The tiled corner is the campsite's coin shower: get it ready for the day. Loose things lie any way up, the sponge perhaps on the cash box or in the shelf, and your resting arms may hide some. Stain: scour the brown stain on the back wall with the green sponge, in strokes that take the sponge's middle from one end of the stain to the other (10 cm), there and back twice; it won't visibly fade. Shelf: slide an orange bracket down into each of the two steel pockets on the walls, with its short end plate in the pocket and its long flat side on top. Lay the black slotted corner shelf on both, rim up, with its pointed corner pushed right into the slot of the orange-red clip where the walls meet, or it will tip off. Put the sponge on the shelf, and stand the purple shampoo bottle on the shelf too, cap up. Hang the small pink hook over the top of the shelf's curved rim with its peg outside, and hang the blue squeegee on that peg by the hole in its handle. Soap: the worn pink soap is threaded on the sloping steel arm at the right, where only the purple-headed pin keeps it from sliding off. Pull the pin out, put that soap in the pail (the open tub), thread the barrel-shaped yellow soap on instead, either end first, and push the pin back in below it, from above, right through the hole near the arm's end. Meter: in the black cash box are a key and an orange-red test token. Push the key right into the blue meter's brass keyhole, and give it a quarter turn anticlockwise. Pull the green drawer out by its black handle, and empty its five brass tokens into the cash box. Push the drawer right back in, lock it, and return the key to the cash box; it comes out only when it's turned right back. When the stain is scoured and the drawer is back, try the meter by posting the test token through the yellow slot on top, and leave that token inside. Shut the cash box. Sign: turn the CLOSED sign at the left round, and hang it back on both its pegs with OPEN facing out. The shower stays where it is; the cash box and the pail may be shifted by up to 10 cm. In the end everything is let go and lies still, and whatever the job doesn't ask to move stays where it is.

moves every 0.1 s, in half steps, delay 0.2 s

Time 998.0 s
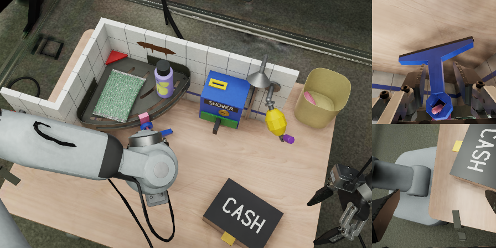C564 R561700285437571468511550586099e636591245 L476721340489583554402499482033e403611300

L443404493490466463540
L428410508489456455537
L418418520486452453526
L422424523486454453513
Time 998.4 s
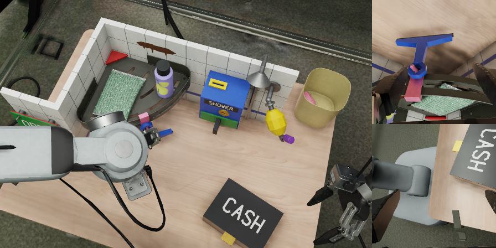C564 R561700285437571468511550586099e636591245 L465704335497590543410517459087e387610277

L422436525486452453500
L424444521485454453500
L426454519483454454500
L426460519483454454500e498508428
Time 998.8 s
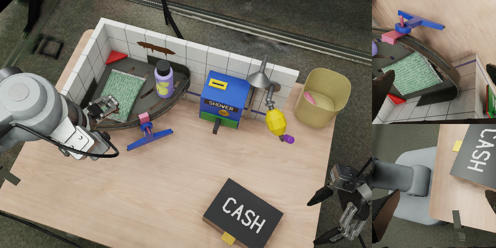C564 R561700285437571468511550586099e636591245 L450692336518593532438536430100e377618247

L429468514483456454500e499498440
L425476511481456456500
L427478511479456454500
L427476513481456454500
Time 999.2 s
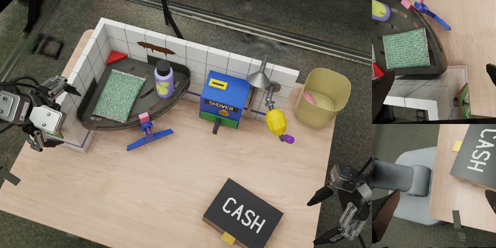C564 R561700285437571468511550586099e636591245 L438685338540587528477539411100e376621233

L421476513481452456500e502492468
L419478511479450458500e501484470
L411478514479448462500
L409476515480448464500
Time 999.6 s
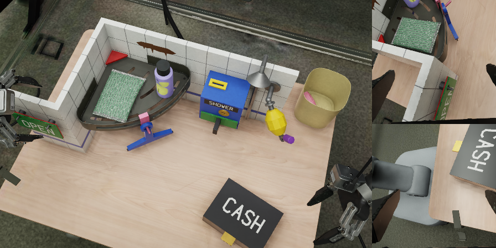C564 R561700285437571468511550586099e636591245 L424679340558575532519525405100e377622226

L407474515482446466500
L408470519482444468500e503482473
L443482513490468483500e500478486
L478500503496492498500
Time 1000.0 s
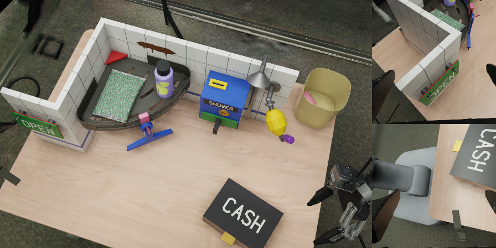C564 R561700285437571468511550586099e636591245 L408674343562566543554505416100e378622221

hold
hold
hold
hold
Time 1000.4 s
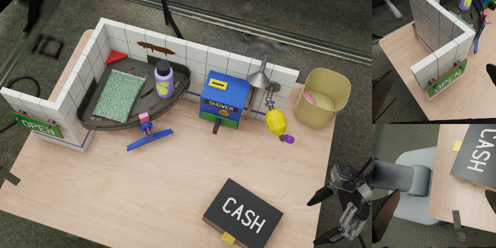C564 R561700285437571468511550586099e636591245 L403673343560564547562500421100e378620220

hold
hold
hold
hold
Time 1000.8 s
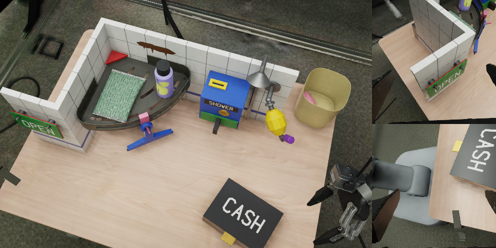C564 R561700285437571468511550586099e636591245 L403673344560564547562500421100e378620220

hold
hold
hold
hold
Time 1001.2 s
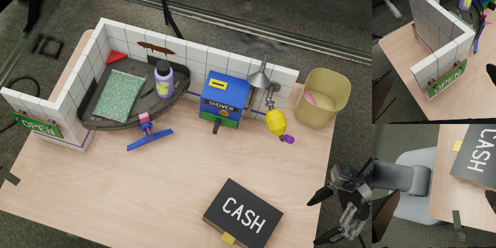C564 R561700285437571468511550586099e636591245 L403673344560564547562500421100e378620220

hold
hold
hold
hold
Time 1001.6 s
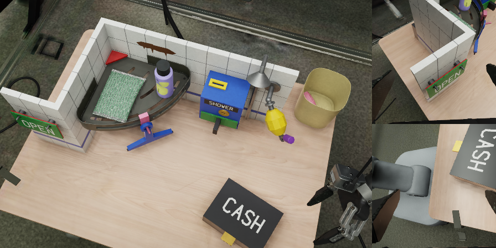C564 R561700285437571468511550586099e636591245 L403673344560564547562500421100e378620220

done
